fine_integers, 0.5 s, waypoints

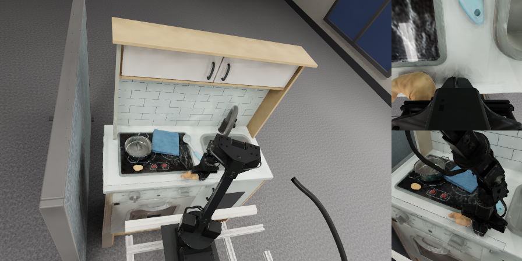R 211 -85 14, -3 1 -100, -2 -100 -1, 2. Camera -207 242 763, 61 -33 -72, -20 -94 27
21070,-8463,1385,-31355,261,540,224

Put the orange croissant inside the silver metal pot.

21836,-8785,1362,-31459,271,-31,116
